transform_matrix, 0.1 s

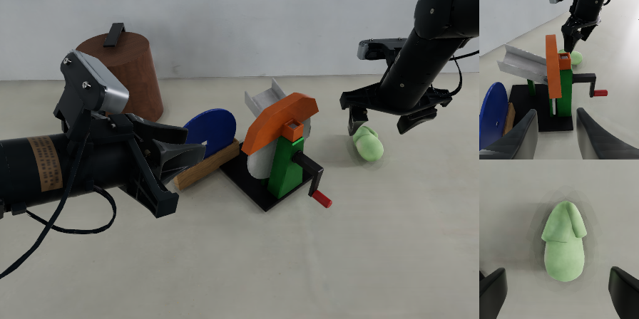R 442 -241 84, 24 3 -97, 5 -100 -2, 80. L 276 54 197, 59 -72 -37, -77 -64 1, 29. Camera 8 -15 451, 69 2 -72, 1 -100 -1
right matrix: 0.970 0.053 0.238 0.442 0.046 -0.998 0.035 -0.241 0.240 -0.023 -0.971 0.084; gripper: 0.080
left matrix: 0.240 -0.772 0.588 0.276 -0.284 -0.635 -0.718 0.054 0.928 0.005 -0.372 0.197; gripper: 0.029

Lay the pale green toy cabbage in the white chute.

right matrix: 0.966 0.046 0.256 0.448 0.038 -0.999 0.034 -0.244 0.257 -0.023 -0.966 0.089
left matrix: 0.240 -0.772 0.588 0.276 -0.283 -0.635 -0.718 0.054 0.929 0.006 -0.371 0.197; gripper: 0.030
